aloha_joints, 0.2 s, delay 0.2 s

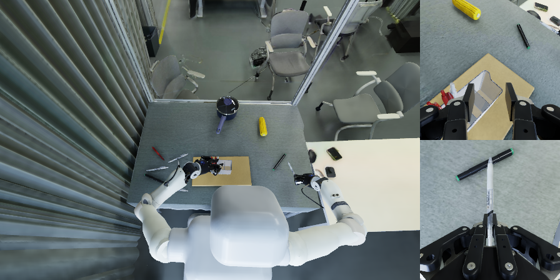R joints -26 -62 56 -68 24 -22 26, 385 -453 74, 45 22 -86, 39 -92 -3, 10. L joints -29 27 -45 -108 -33 6 -51, 411 23 216, 43 -69 -59, -75 -63 20, 38. Camera 2 47 1259, 47 3 -88, 3 -100 -2
[-0.510, 0.475, -0.781, -1.883, -0.574, 0.099, -0.891, 0.43, -0.450, -1.077, 0.977, -1.179, 0.427, -0.385, 0.448, 0.11]

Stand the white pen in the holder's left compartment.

[-0.520, 0.406, -0.780, -1.889, -0.549, 0.157, -0.912, 0.43, -0.319, -1.144, 0.959, -1.441, 0.446, -0.250, 0.269, 0.00]
